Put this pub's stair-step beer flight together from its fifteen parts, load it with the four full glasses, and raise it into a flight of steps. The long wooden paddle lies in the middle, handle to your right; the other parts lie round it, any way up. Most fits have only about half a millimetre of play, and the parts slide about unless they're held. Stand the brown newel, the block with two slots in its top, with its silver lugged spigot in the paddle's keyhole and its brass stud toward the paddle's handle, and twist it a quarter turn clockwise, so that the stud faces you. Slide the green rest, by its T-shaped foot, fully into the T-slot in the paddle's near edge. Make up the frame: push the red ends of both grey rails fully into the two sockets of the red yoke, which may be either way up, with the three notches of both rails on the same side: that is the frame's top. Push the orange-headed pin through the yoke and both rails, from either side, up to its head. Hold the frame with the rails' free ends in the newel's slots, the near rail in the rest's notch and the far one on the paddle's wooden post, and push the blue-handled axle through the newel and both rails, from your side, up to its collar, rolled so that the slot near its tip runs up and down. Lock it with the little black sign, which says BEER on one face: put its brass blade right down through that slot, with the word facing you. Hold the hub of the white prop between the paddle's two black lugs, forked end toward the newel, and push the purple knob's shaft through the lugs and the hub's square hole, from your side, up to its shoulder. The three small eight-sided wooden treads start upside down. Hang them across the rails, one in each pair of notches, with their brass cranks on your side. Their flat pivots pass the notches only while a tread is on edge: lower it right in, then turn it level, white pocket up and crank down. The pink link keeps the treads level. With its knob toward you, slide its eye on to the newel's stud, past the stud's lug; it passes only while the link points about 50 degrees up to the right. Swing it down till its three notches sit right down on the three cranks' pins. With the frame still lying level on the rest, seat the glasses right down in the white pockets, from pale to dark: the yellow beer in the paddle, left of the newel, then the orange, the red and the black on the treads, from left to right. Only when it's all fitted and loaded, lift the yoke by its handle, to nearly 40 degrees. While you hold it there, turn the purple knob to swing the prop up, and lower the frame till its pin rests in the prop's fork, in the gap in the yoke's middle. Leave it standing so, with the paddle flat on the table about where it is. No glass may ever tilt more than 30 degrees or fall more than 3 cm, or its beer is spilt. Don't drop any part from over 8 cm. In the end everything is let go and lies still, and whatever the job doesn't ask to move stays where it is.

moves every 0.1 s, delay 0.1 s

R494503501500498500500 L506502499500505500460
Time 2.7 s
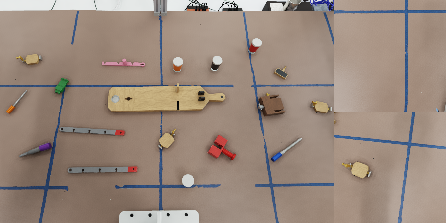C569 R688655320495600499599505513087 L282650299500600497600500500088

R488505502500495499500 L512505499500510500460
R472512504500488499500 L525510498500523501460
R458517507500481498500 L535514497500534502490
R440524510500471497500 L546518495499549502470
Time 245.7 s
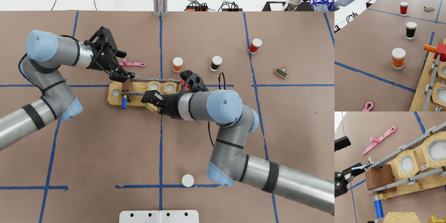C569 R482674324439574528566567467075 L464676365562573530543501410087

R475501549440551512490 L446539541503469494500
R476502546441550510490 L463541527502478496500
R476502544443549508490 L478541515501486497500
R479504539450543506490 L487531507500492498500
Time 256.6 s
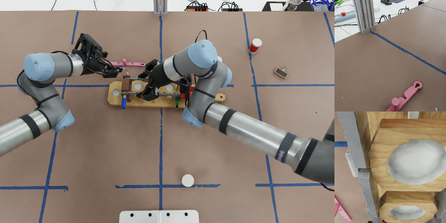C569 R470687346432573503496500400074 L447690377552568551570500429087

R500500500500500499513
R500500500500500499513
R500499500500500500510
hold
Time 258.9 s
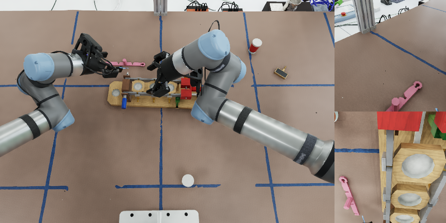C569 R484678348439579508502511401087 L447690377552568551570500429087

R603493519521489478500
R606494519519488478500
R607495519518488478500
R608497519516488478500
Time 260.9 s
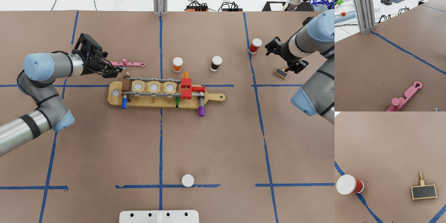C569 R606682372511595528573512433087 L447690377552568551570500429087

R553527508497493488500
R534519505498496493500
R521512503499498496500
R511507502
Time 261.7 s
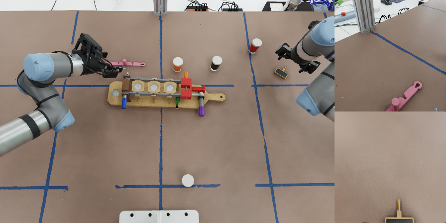C569 R622690374521594527578500438087 L447690377552568551570500429087

hold
hold
hold
R498499500
R498499500
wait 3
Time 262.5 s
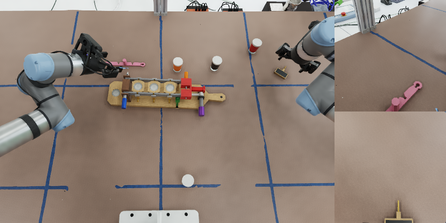C569 R622690374521594527578500438087 L447690377552568551570500429087

hold
hold
hold
R502507502500499500460 L504505504500500500460
R504514504500499500460 L508510507500500500460
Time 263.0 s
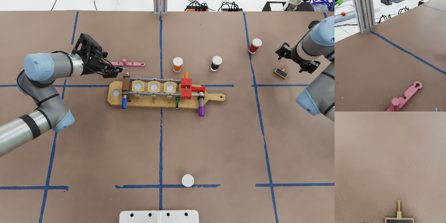C569 R622690374521594527578500438087 L447690377552568551570500429087

R506526508500499500460 L515518514500500500460
R508536510 L522524518
R508538511500500500460 L523526519500501500461
R508537510500500500475 L523526519500501500476
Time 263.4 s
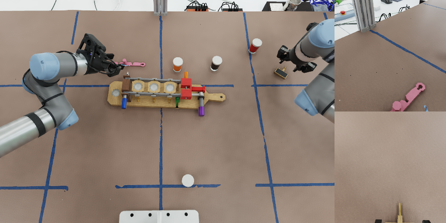C569 R623695376520594527579501438052 L450694380552568551570500429054

R507530508500500500485 L518520515500501500489
R505522506500500500485 L514515511500500500489
R504515504 L509509506
R502509502 L506505503
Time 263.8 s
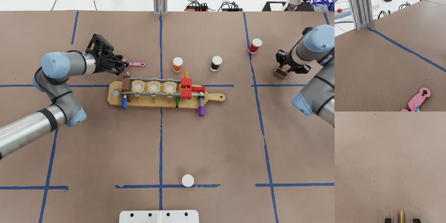C569 R625702378520594527579501438032 L454699384552568551570500428036

R501505501 L504503501
R501503500 L502501500
L502501500
hold
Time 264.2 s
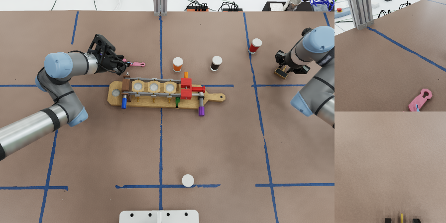C569 R625704378520594527579501438032 L455700385552568551570500429036

hold
hold
hold
hold
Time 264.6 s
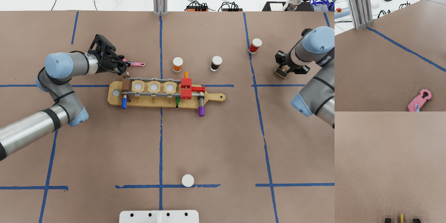C569 R625704378520594527579501438032 L455700385552568551570500429036

hold
R500500500500500500468 L500500500500500500464
R500500500500500500468 L500500500500500500464
R500500500500500500468 L500500500500500500464
hold
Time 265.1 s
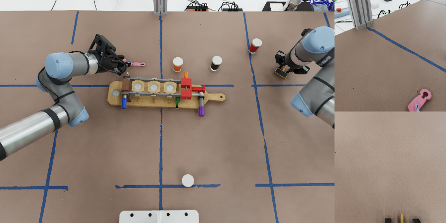C569 R625704378520594527579501438024 L456700385552568551570500429030

R500500500500500500483 L500500500500500500476
R500500500500500500492 L500500500500500500486
R500500500500500500492 L500500500500500500486
R500500500500500500492 L500500500500500500486
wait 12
R499496500 L499495500
R498492500 L500491500
R488484498500500502493 L499477500
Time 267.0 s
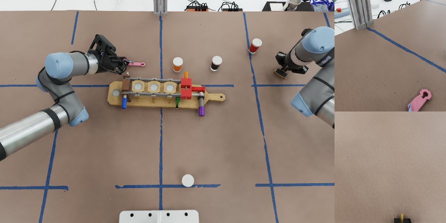C569 R625704378520594527579501438007 L456700384552568551570500428014

R479477497501500505493 L498464501
R459470494502501511493 L497444501
R442466491503501516493 L498428501501501501490
R424464488504501523493 L499416496504505506490
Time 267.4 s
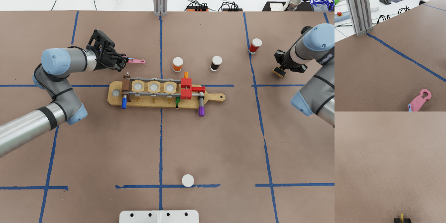C569 R620699378517595527579504438007 L456693384552568551570500428014

R410464486504501528493 L501409492508508510490
R401465484503500532493 L505416481514516520490
R396465483501499535493 L509424472520523528490
R394465482499498536493 L513443460525530537490
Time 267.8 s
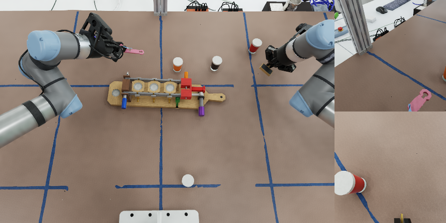C569 R600691375496595530575523438007 L457673382550569551564509424014

R392464482498497536493 L517459451528535543490
R390463481496496535493 L522476440529540548490
R392464481494495534493 L524486434529542551490
R392464481492494533493 L526493430528544552490
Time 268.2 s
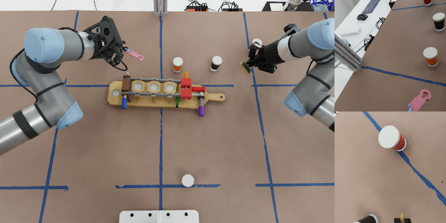C569 R574683370468590529566543439007 L462661372541573555533544416014

R392464481490492532493 L527496428527545553490
R392464480489491531493 L527498427525546554490
R392464480488489529493 L528499428523546554490
R393464480487488527493 L527499430521547555490
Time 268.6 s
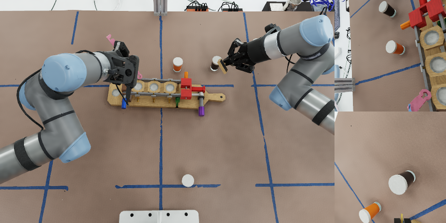C569 R548675366443580520556555439007 L468660355529576559478565427014

R393464480487488525493 L526499432520547555490
R401467481488488520493 L525502437518547555490
R408469482490490517493 L524505441517548555490
R426475486493492512493 L521517449515545552490
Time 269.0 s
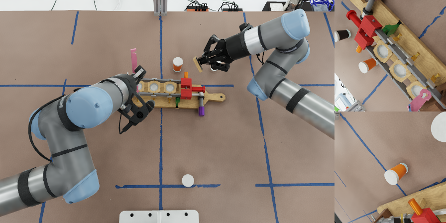C569 R520666361425566504550560437007 L476660337516576563422549461014

R442480489495494508493 L518527455514542549490
R461486492497496505493 L512540467511534540490
R476492495498498503493 L506551476508526532490
R487495497 L496552487505517521490
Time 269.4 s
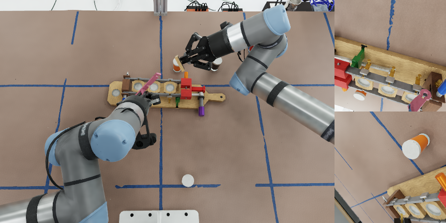C569 R508662358421561499548561437007 L480666328509574567402520491014

R493497498 L489549495503510512490
R497498499 L482537501502506507490
R498499499 L477526504501503503490
L478516505
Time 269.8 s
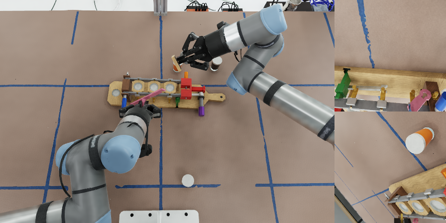C569 R506661358420560498548561437007 L478678326507573568400506503014

L481509505
L486504505
L491502503
L494501502
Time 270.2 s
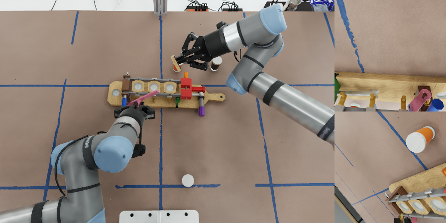C569 R506661358420560498548561437007 L474680327507573568400506504014

L497500502
L498500501
hold
hold
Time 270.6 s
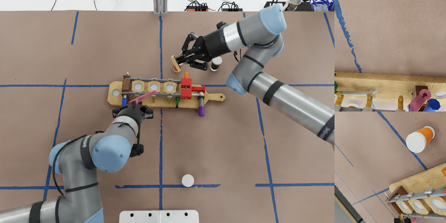C569 R506661358420560498548561437007 L473680327507573568400506504014

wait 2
L500499500
L499498501
L499498501500500499490
L498498501500500498490
L497498501
L498498501500500497490
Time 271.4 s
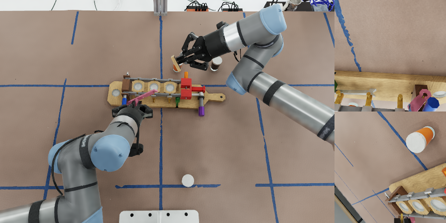C569 R506661358420560498548561437007 L472680327507573568400506504014

L498498502
L499499503
L499499503
L500500503
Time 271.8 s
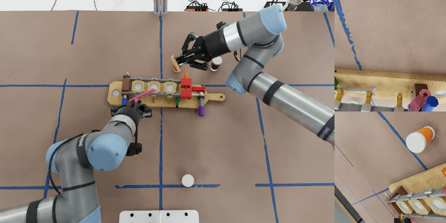C569 R506661358420560498548561437007 L472679328509573568400508504014

L499500503
L499501503
L500501504
L500501504
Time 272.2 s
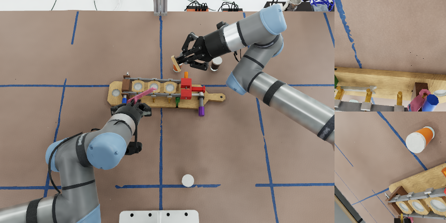C569 R506661358420560498548561437007 L472679328509573568400509504014

L500501503
L500501503
L500501503
L500501503
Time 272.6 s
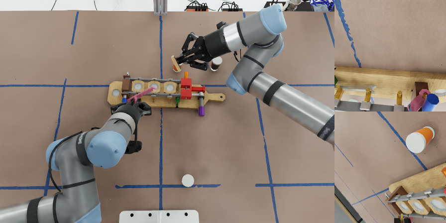C569 R506661358420560498548561437007 L472679329509573568400509504014

L501501502
L501500502
hold
hold
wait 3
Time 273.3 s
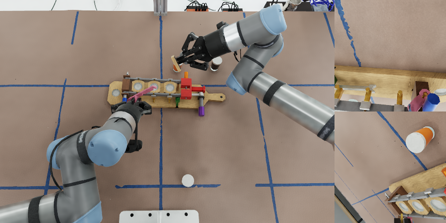C569 R506661358420560498548561437007 L472679330509573568400509504014

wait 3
L500500501
hold
L500500503
L500500503
L500500504
L500500504
L500500504
L500500504
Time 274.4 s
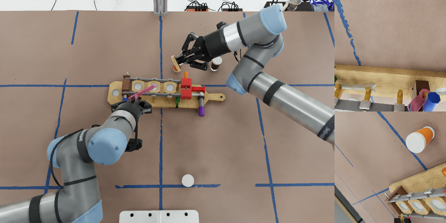C569 R506661358420560498548561437007 L472679331509573568400509504014

L500500503
L500500503
L500500503
L500500503
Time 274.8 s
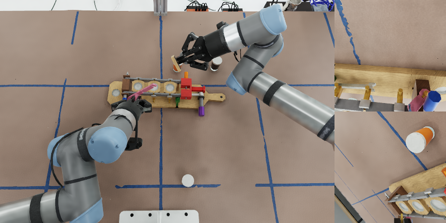C569 R506661358420560498548561437007 L472679332509573568400509504014

L500500502
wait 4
L501502500500500503490
L502503500499501505490
L504505500499502510490
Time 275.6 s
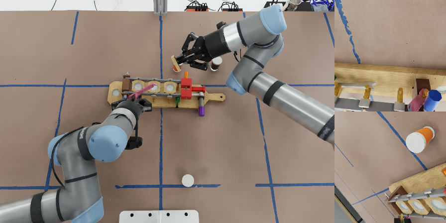C569 R506661358420560498548561437007 L472679332508573568400508504014

L505506499499502514490
L506508499498503518490
L507509498497504520490
L507511498496504522490
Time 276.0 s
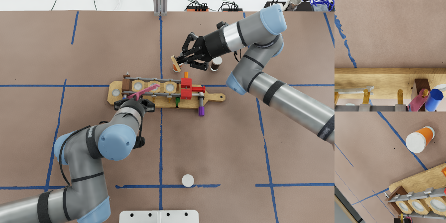C569 R506661358420560498548561437007 L473680333502574567400498505014

L507511498496504523490
L507512498496503524490
L506512498496503524490
L506513498497502524490
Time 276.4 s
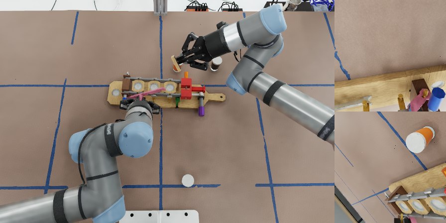C569 R506661358420560498548561437007 L475683333490575565402480509014

L505513498498502524490
L505513498499501523490
L504512498499501522490
L503511498500501520490
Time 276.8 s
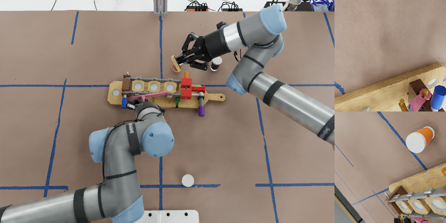C569 R506661358420560498548561437007 L476686333477574564408461511014

L503510498500501518490
L502509498500500516490
L502509498500500515490
L502508498500500514490
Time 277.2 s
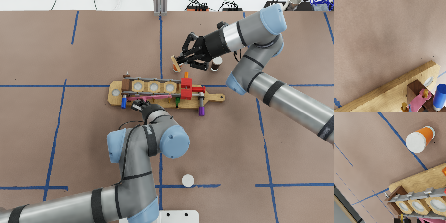C569 R506661358420560498548561437007 L477689333466569564415448511014

L501508498500500513490
L501507498500500512490
L501507498501500511490
L501506498501500509490
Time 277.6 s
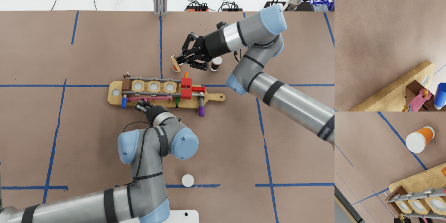C569 R506661358420560498548561437007 L477690332458565564422439511014

L501505498501500508490
L500505498500500507490
L500504498500500507490
L500504498500500506490
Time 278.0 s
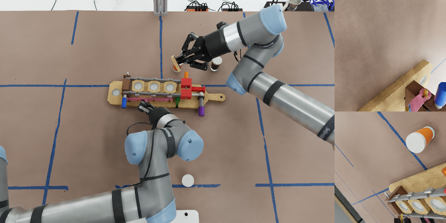C569 R506661358420560498548561437007 L477692332453561564427433511014

L500503498500500505490
L501502498500500504490
L501502498
L501501498
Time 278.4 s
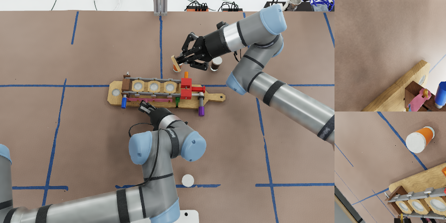C569 R506661358420560498548561437007 L477692332451560564429430511014

hold
hold
hold
hold
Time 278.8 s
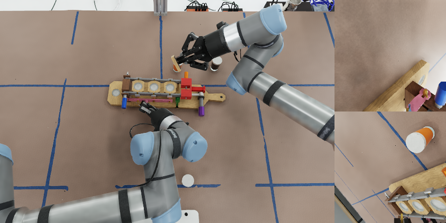C569 R506661358420560498548561437007 L477693332450559564430429511014

hold
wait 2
L500500501500500499514
L500500501500500499513
L500500501500500499513
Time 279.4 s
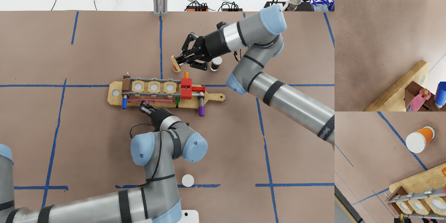C569 R506661358420560498548561437007 L477693332450559564430429511014

L499500501500500500513
L498500501500500500510
L498500501
hold
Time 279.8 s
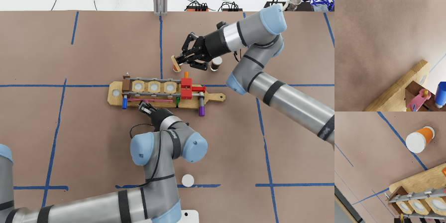C569 R506661358420560498548561437007 L477692332451559564429430511027

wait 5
L501500499
L501499499
L505495497
L509491496
L515485493
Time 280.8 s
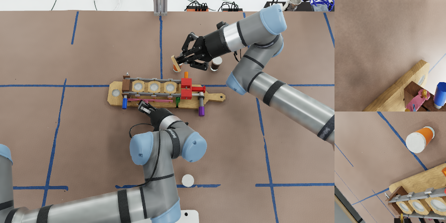C569 R506661358420560498548561437007 L477692332450559564430430511027

L519481491
L521477494499503498500
L521475496498506495500
L521470504496515489500
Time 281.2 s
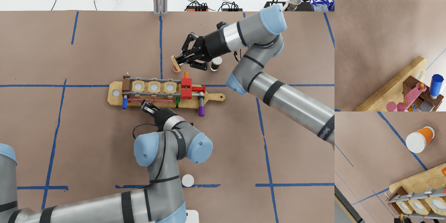C569 R506661358420560498548561437007 L481688331451559564430430511027

L521466510495524484500
L522461517496536478500
L523454522499546474500
L525449524506553473500
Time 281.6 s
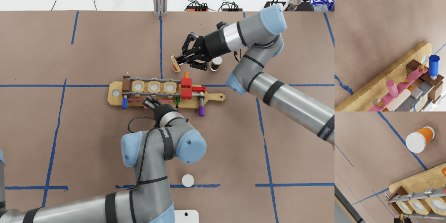C569 R506661358420560498548561437007 L486681333471567568425440527027

L525444524513558473500
L524442524523558475500
L523440524531558475500
L521441523537554477500
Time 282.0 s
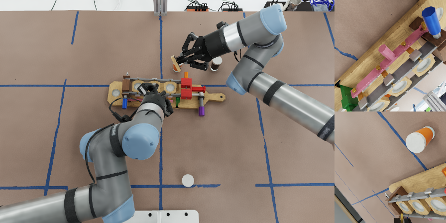C569 R506661358420560498548561437007 L494669339521562576433453557027

L519443523540550479500
L515449520538541482500
L511454517535534485500
L505465511527524489500
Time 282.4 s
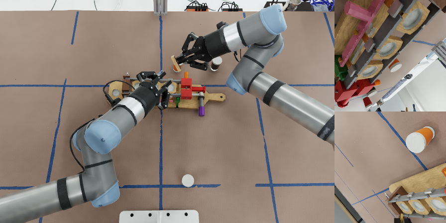C569 R506661358420560498548561437007 L498660343551541575445448565027

L502475507518515492500
L500486503510508496500
L500493502505504498500
L500496501503502499500
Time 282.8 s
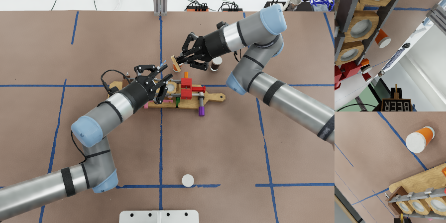C569 R506661358420560498548561437007 L499653345565523572451440564027

L500498501
hold
hold
hold
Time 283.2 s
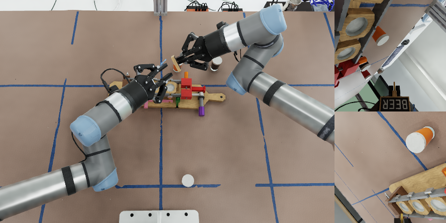C569 R506661358420560498548561437007 L499653346567521571452439563027

hold
hold
L500501500499499500540
L500501500499499500540
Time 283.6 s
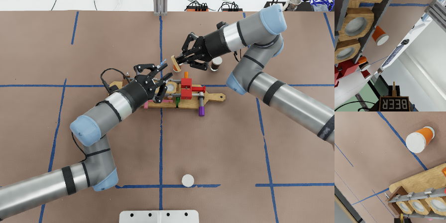C569 R506661358420560498548561437007 L499653346567521571452439563027

L500500499499499500540
L501500499500500500540
L501500498500500500537
L500501498500500500521
